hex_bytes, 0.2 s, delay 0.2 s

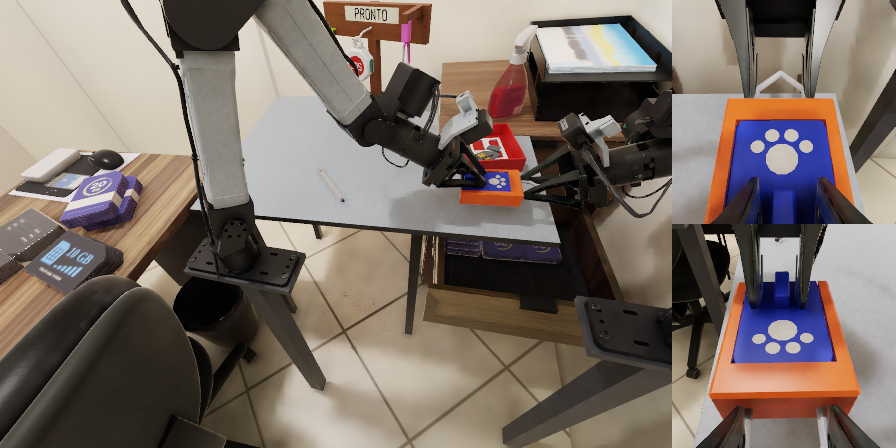R 285 380 400, -88 40 23, 26 0 97, 40. L 200 364 421, 84 48 -24, -27 -2 -96, 28. Camera 438, -10 73 68, 99 14 0

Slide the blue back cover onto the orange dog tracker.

80D8027FE7E78067E9FFF8B97CF6D48437EF7BAB73
